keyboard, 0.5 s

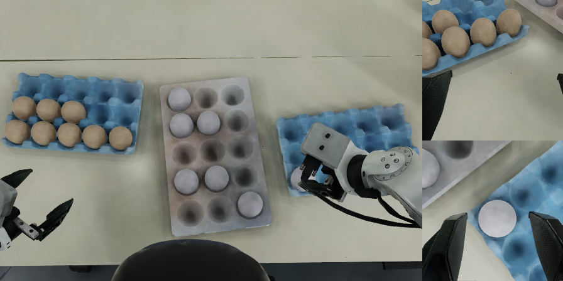R 161 640 185, -46 85 27, 52 1 85, 47. L -255 624 151, 49 47 73, 83 -1 -55, 81. Camera 725, 0 94 35, 100 0 0

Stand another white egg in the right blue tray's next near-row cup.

R> a78 f9 s35 i1 q24 j4 x1
